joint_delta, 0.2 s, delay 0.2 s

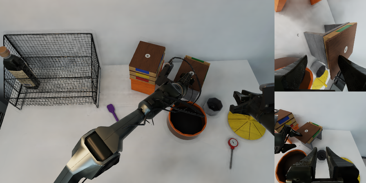R joints -28 58 -39 56 34 -70, 312 -340 247, 84 8 -53, 10 -100 1, 21. L joints -52 139 -129 11 41 -105, 416 -193 125, 51 -45 -73, 53 -51 68, 70. Camera 25 15 792, 50 -3 -87, -5 -100 0

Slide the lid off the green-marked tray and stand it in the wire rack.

R500500500500500500499 L495485504503515498499
